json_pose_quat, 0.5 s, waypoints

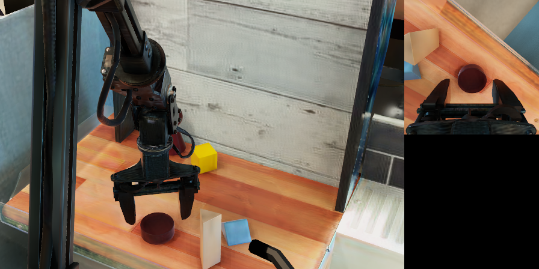R 291 125 38, -1 1 -100, -64 77 2, 55. Camera -142 -185 513, 71 41 -57, 50 -87 0
{"arm": {"position": [0.291, 0.125, 0.038], "rotation": [0.004, 0.340, -0.940, -0.007], "gripper": 0.055}}

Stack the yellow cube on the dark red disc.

{"arm": {"position": [0.421, 0.128, 0.062], "rotation": [-0.086, 0.385, -0.918, -0.039], "gripper": 0.056}}
